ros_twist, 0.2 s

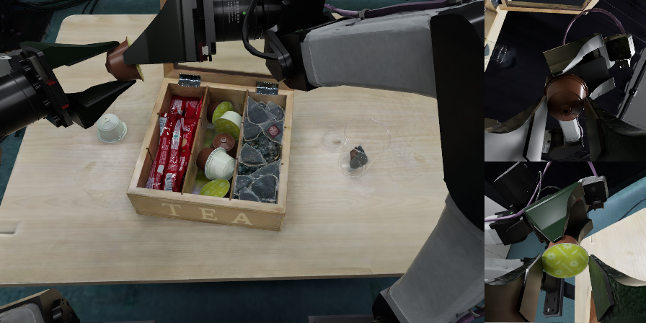R 299 102 247, -7 100 1, 71 5 -70, 52. L 287 132 237, 66 -74 -10, 39 22 89, 42. Camera -44 -5 557, 52 -3 -85, -3 -100 1

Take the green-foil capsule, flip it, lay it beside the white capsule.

right_twist: {linear: {x: -0.001, y: 0.000, z: -0.002}, angular: {x: 0.00, y: -0.01, z: 0.03}}
right_gripper: {position: 0.047}
left_twist: {linear: {x: 0.004, y: 0.004, z: -0.003}, angular: {x: -0.01, y: 0.02, z: 0.01}}
left_gripper: {position: 0.037}
